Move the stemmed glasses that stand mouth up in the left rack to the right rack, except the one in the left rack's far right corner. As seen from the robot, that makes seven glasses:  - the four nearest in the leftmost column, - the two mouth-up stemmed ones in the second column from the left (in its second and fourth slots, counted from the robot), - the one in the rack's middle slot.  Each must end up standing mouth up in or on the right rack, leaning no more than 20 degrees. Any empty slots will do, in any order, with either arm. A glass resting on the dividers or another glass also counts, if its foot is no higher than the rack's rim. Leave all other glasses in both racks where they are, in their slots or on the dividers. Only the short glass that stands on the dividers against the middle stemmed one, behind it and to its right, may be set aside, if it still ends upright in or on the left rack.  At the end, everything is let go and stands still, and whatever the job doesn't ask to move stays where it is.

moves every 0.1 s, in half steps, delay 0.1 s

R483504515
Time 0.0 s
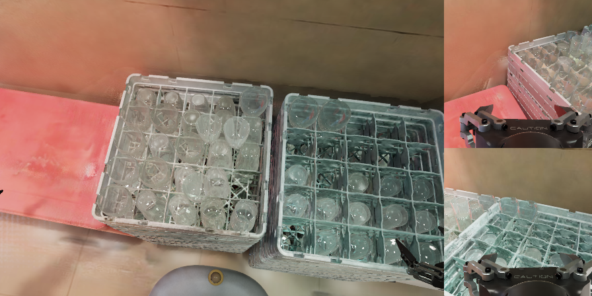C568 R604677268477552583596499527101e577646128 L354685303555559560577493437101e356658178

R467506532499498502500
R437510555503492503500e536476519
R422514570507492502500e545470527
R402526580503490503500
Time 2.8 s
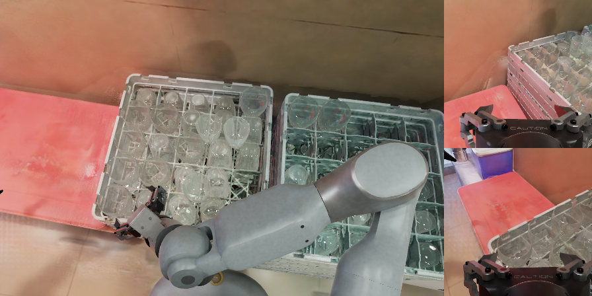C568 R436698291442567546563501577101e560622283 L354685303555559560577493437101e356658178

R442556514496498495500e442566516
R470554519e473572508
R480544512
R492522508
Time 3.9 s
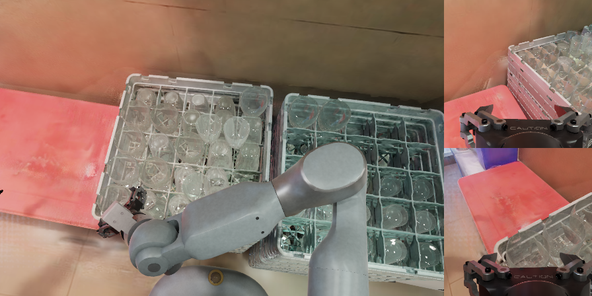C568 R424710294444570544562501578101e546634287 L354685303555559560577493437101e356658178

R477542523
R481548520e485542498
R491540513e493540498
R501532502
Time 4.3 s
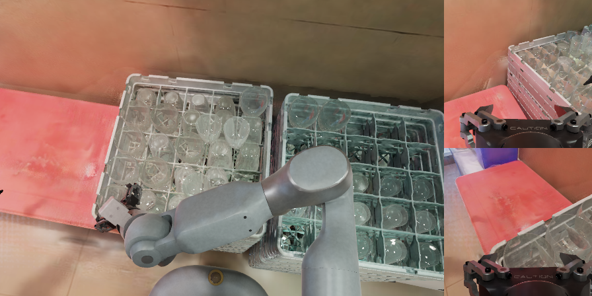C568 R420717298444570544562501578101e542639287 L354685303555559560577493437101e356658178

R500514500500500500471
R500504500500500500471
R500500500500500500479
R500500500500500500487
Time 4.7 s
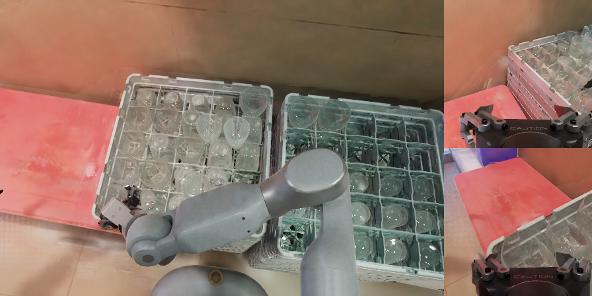C568 R420720298444570544562501578086e542642286 L354685303555559560577493437101e356658178

R501484504500500500487
R502468508500500500487
R503454510
R503448510
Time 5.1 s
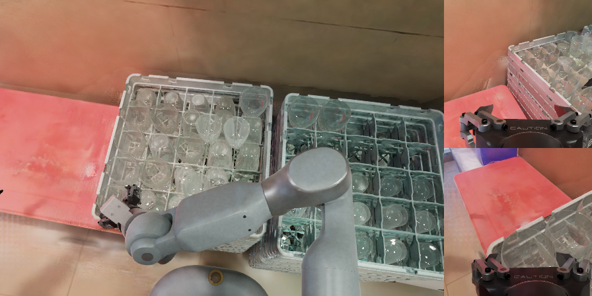C568 R421718298444571543562501578086e543640287 L354685303555559560577493437101e356658178

R502448508
R500448506e510488499
R499446504e510492499
R499448502
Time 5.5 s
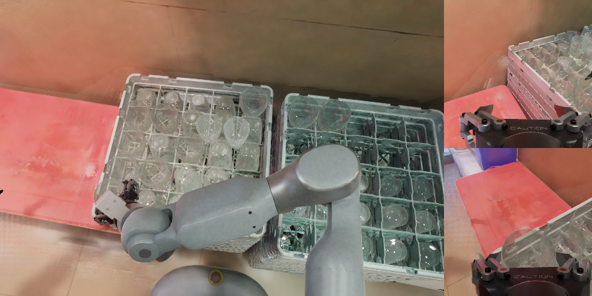C568 R421709299444571544562501578086e545636287 L354685303555559560577493437101e356658178

R499446502
R497444505
R498432507
R498420509
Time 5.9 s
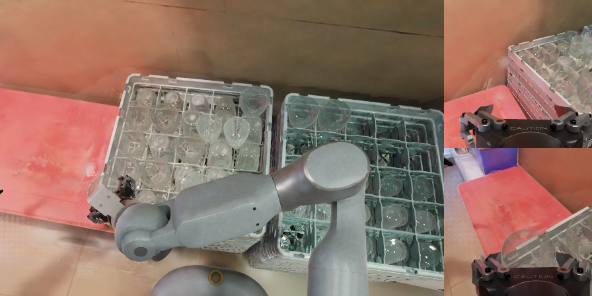C568 R421699299444571543562501578086e546632287 L354685303555559560577493437101e356658178

R500392515
R503372518
R536372525503504503490
R570386528502506501490e578398466
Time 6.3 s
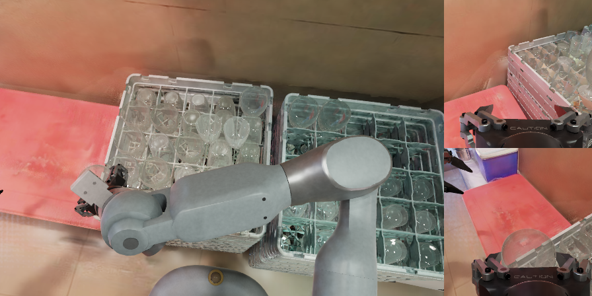C568 R423679301444571543562502578086e550621285 L354685303555559560577493437101e356658178

R604432529504506501490e609414451
R620466528506504500490
R635498528
R633496535500504500490e628484416
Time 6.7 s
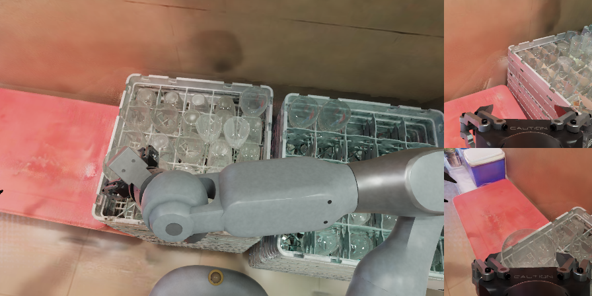C568 R445667307446571546565501576086e571609275 L354685303555559560577493437101e356658178

R634498541501508502490e617474405
R635496543504508499490
R637498543502508499490
R634496541500508500490e583500396
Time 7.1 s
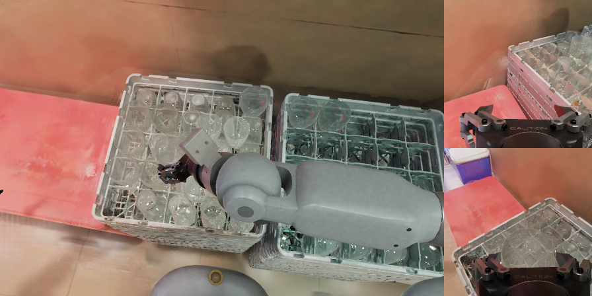C568 R472667315447570548568501573086e594608257 L354685303555559560577493437101e356658178

R635498543500508500490e567478390
R636494549502508499490
R641494550500510500490
R638494548500512500490
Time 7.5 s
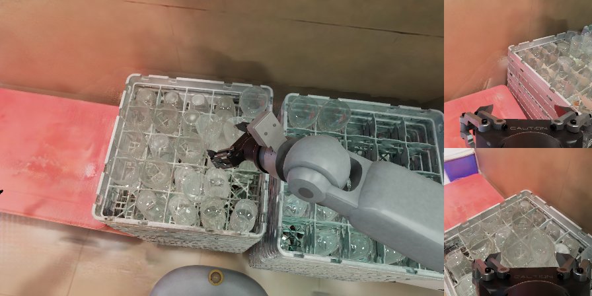C568 R500668323449571549571501571086e608607236 L354685303555559560577493437101e356658178

R639492550502512499490
R641492550502510501490
R641492550502510501490
R641492552501510502490e509498458
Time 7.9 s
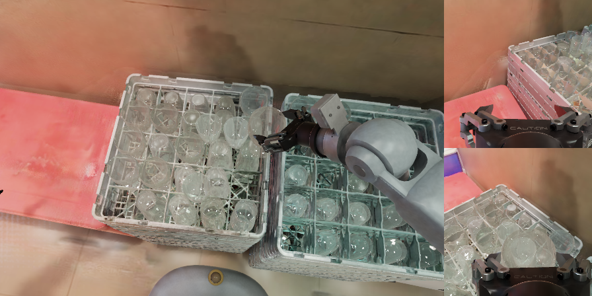C568 R527668331452571552574501567086e613604221 L354685303555559560577493437101e356658178

R639492550500510500490e504492470
R644490553502510499490
R641490552502510501490
R643490551502510501490
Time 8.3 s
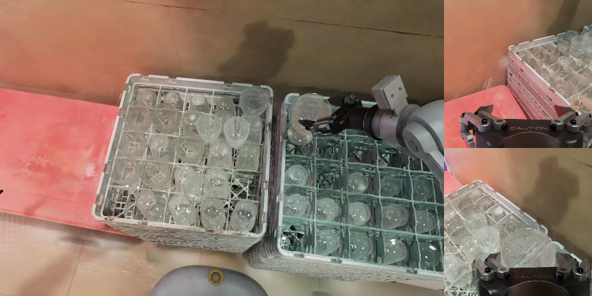C568 R555668340455571554577501564086e614604215 L354685303555559560577493437101e356658178

R643492549502508501490e490476509
R645494549502510499490e485470521
R647496548501510498490
R645496549502508499490
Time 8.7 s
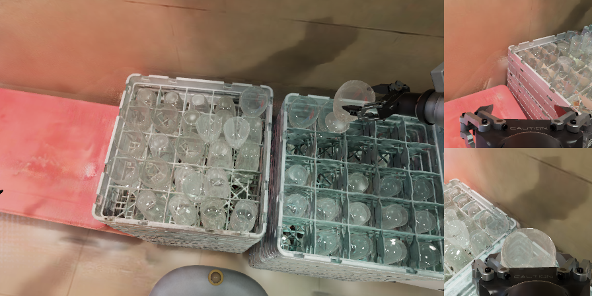C568 R586667350457570557580501560087e612602219 L354685303555559560577493437101e356658178

R624528536500508500490
R607554524500508500490
R556572507
R521576502
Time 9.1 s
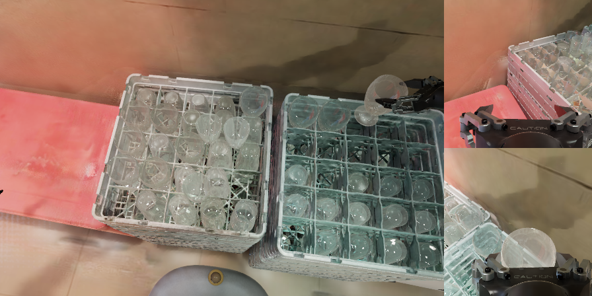C568 R605675355459570558582501557087e611603225 L354685303555559560577493437101e356658178

R500560508
R500544515
R502516514
R500498508
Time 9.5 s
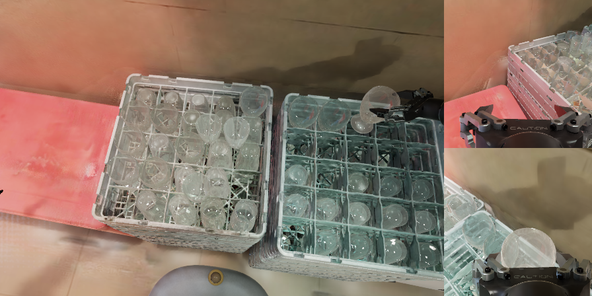C568 R606688356459571557582502557087e611607229 L354685303555559560577493437101e356658178

R500490506
R500490506
R500492506
R499494504
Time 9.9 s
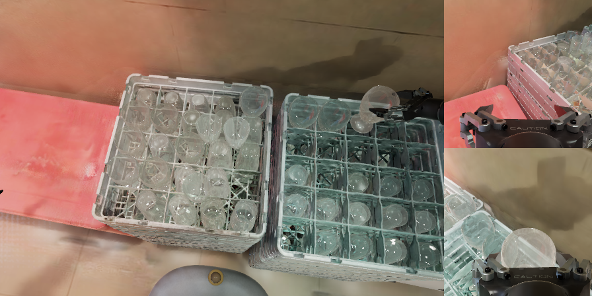C568 R606688356459571558582502557087e611607230 L354685303555559560577493437101e356658178

R499496502
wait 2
R501512496
R502528491
R501542489
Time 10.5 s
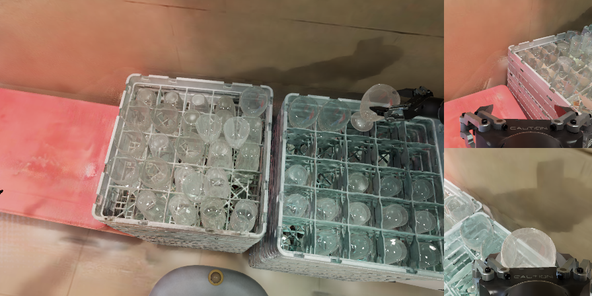C568 R606688357459570559582501557087e611608230 L354685303555559560577493437101e356658178

R500550492
R498554494
R500556494
R499554496
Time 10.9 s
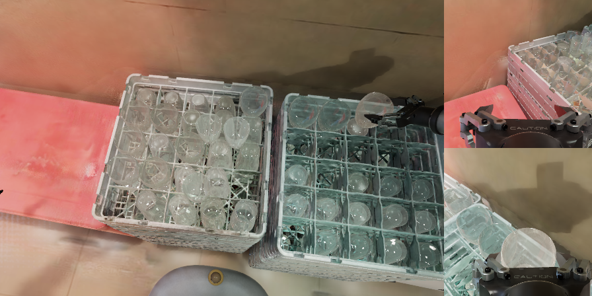C568 R606697356459570558582501557087e612611230 L354685303555559560577493437101e356658178

R501554498
R501550498
R502550499
R501538504
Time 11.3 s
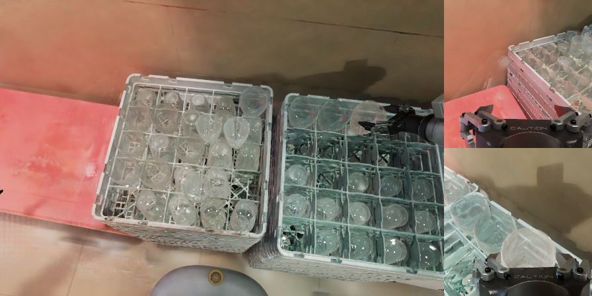C568 R606709356459570558582501557087e611614234 L354685303555559560577493437101e356658178

R502530506
R504514505
R502508501
hold
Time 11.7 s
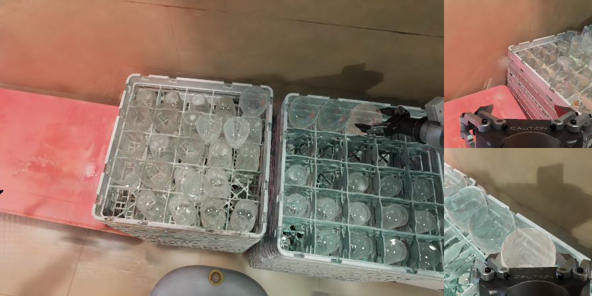C568 R607712356459570558582501557087e610616236 L354685303555559560577493437101e356658178

hold
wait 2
R500500500500500500515
R500500500500500500515
R501498498500500500511
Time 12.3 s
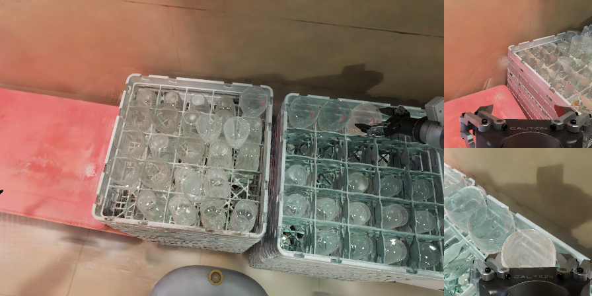C568 R606712357459570558582501557092e610616236 L354685303555559560577493437101e356658178

R501498498
R499468496
R498440494
R458424485
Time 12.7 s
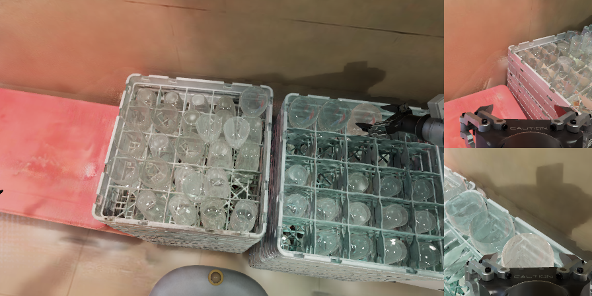C568 R606707357459570559583501556099e611614234 L354685303555559560577493437101e356658178

R422428472
R377458460498496499500
R358484453496494499500
R345502444494494500500
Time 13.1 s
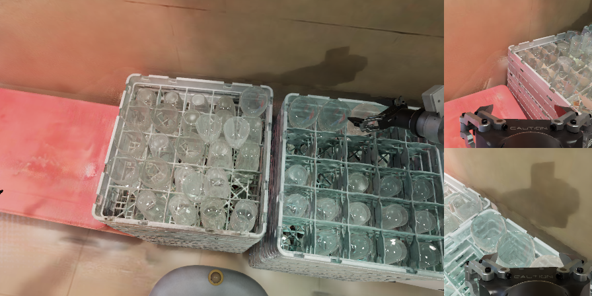C568 R591695353461571559583500555099e613608224 L354685303555559560577493437101e356658178

R350504447496496499500
R346502448496494499500
R348502447495494497500
R350504447495494497500
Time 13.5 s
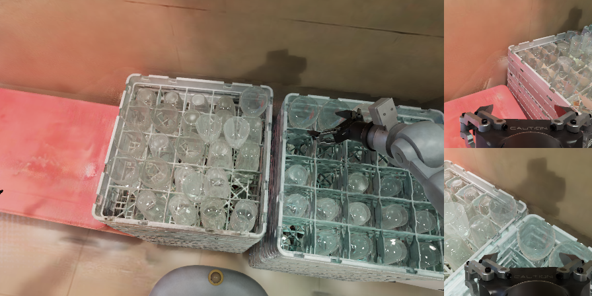C568 R562695343461573557583501556099e613607222 L354685303555559560577493437101e356658178

R350504447493494498500
R354504446493494498500
R354506446495492495500
R356506445495494495500e448450575
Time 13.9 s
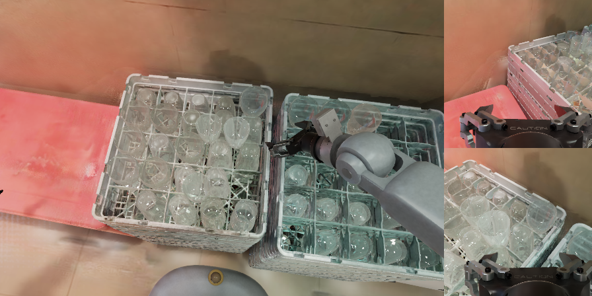C568 R533695335462575554582501557099e609602230 L354685303555559560577493437101e356658178

R356506445493494498500e436446582
R363506447495494495500
R363504449495494495500
R358504446495494497500
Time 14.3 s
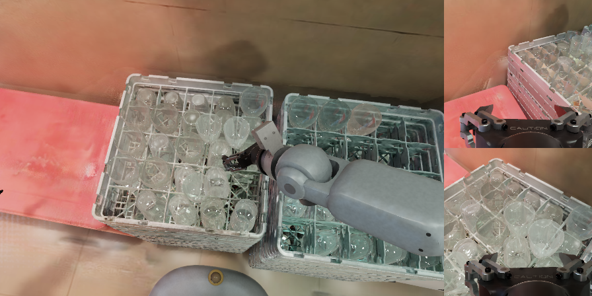C568 R504695326463578550581501558099e595593247 L354685303555559560577493437101e356658178

R359504450497496497500
R361506450497496497500
R361504450495494497500
R371514462497496497500
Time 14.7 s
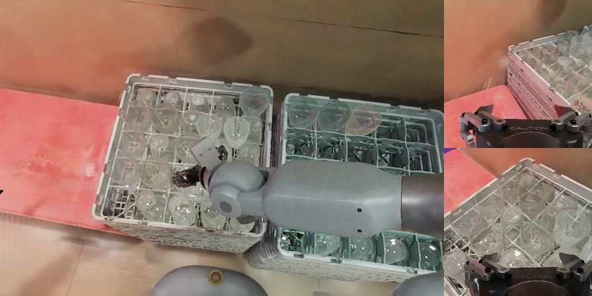C568 R475695316464580547580501559099e575590264 L354685303555559560577493437101e356658178

R378524474
R411548488e429570564
R440560502e461590555
R469560507
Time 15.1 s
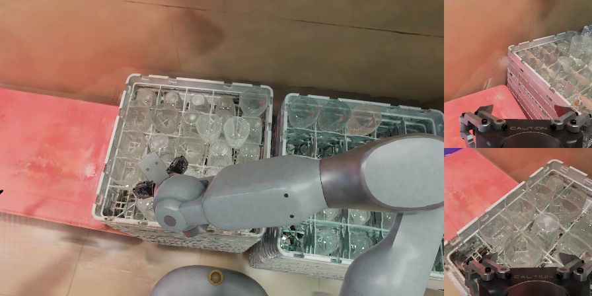C568 R453701312464581547580500561099e555595277 L354685303555559560577493437101e356658178

R482544509
R498526509e503536512
R502512499e510526506
R501504498
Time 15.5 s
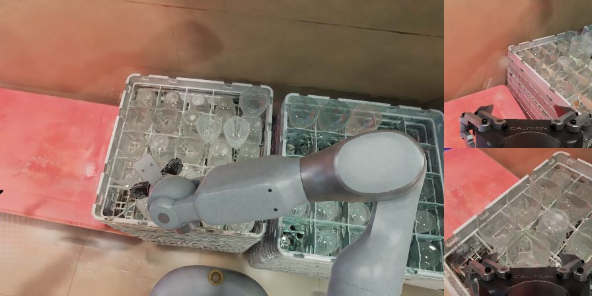C568 R450709313464581546580501560099e552605282 L354685303555559560577493437101e356658178

hold
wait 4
R493518510
R485534521
R485548521e494562516
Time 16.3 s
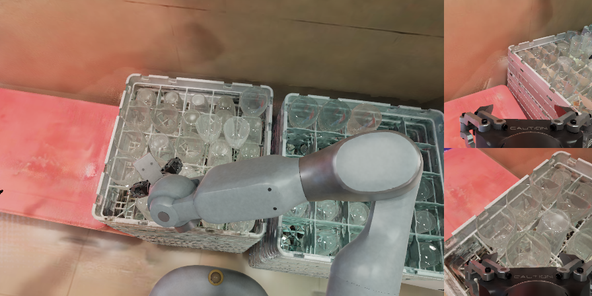C568 R449711315464581547580501560099e552608283 L354685303555559560577493437101e356658178

R488550518e502574514
R493542506
R497528503
R498514501498500501473e511536501
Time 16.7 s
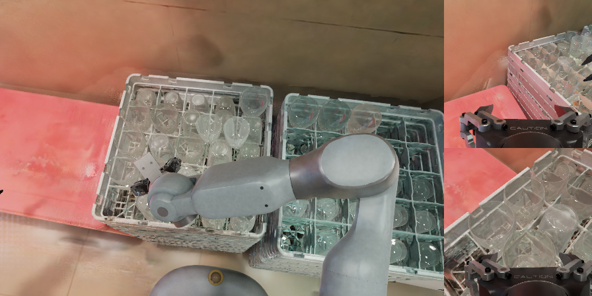C568 R447719318464581546580501560099e551619285 L354685303555559560577493437101e356658178

R499506498498500501473e516540500
R498498501498500501481
R498498499500500500487
R499482502501500502486e514516498
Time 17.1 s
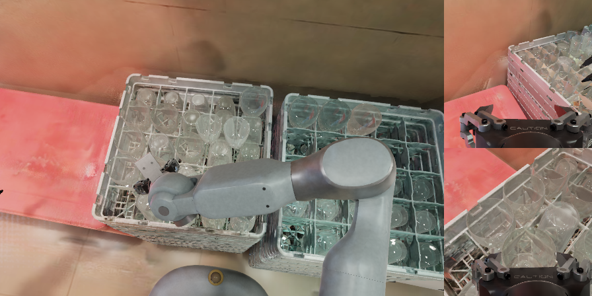C568 R447721318464582546580501561087e553624285 L354685303555559560577493437101e356658178

R498468507500500500486e518514497
R496456507
R495450504
R499448504
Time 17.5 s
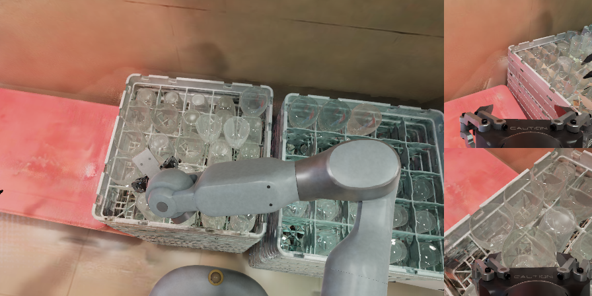C568 R447715318465582545580501560087e555625285 L354685303555559560577493437101e356658178

R497450503e513494496
R497450503e513496496
R496450501
R499448502
